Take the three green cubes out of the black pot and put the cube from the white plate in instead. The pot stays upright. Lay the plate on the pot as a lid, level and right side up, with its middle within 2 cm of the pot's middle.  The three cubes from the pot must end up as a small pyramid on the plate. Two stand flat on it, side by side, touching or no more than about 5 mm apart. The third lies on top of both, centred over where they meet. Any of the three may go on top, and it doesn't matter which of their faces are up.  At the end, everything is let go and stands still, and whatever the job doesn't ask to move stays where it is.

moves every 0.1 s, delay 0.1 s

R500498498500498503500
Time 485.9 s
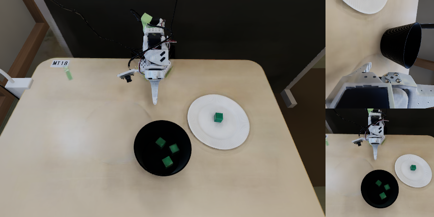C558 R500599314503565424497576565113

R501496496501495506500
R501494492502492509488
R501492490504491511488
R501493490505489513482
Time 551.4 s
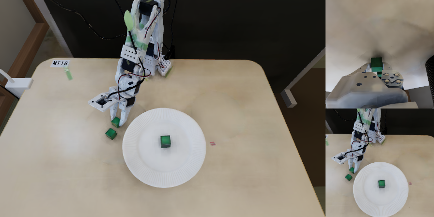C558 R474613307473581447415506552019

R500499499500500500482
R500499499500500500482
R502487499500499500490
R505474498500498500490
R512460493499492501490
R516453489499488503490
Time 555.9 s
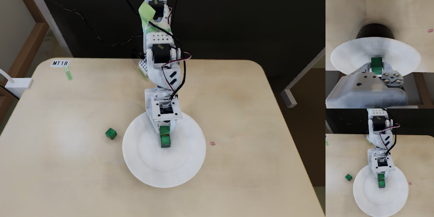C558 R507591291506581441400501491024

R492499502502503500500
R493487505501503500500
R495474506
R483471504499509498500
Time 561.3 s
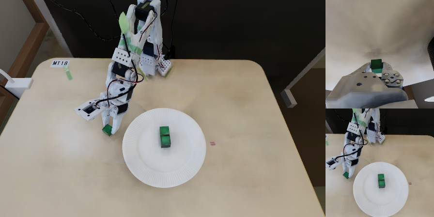C558 R471607299475582449417509555019

R523450488499485503490
R525450489499485503490
R529461489500483503490
R532472489500482503490
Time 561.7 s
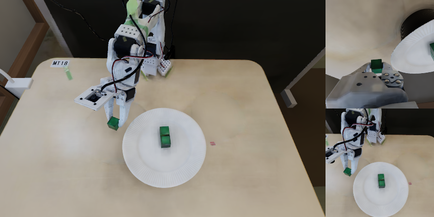C558 R480588294483582445408507539019

R535485491501481502490
R535492493502481503490
R534497496502481503490
R530498497501484502490
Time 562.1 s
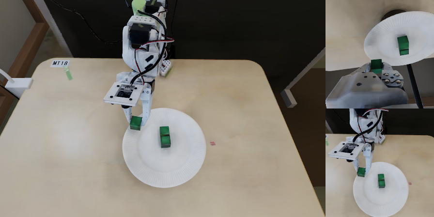C558 R494581290495581441401504514019

R521500499501489502490
R517500499500490502490
R517500499500491502490
R516500499500492501490
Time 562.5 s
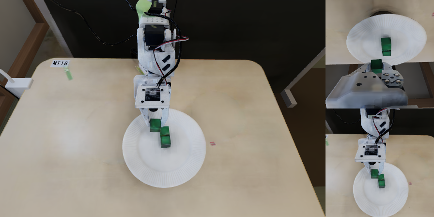C558 R503580289502581441400502498019

R510500499500494501490
R505504500500496501490
R503507500
R503509501
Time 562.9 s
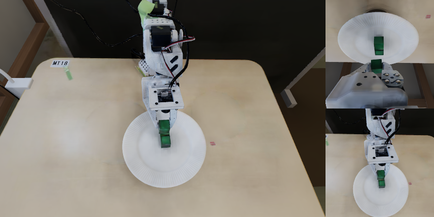C558 R506581289505580441400501493019

R502509501502498501490
R502509501
R502507500
R502505501
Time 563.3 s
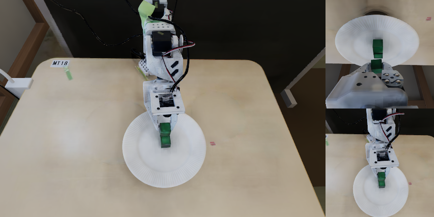C558 R506583288506581441400501492019

R501503501
R501503501
R501503501
R501503501
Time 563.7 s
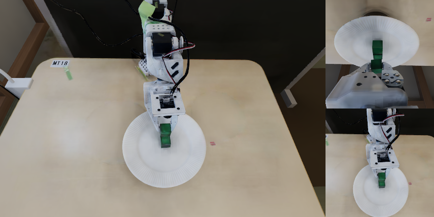C558 R507584288506581441400501491019

hold
hold
hold
R497501500
R495501500499501501490
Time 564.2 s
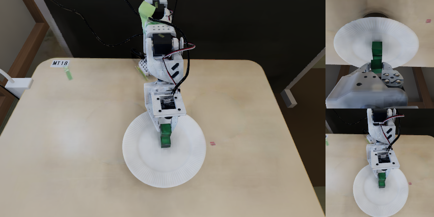C558 R507584289506581442400500490019

R495503500
R497503500
R498502500
R498502500
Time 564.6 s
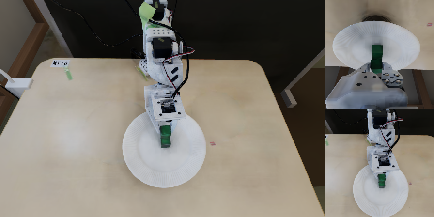C558 R507586289506582443401500490019

R498501499499501500514
R498500499499501500512
R496496500499501500509
R495494500499502500500
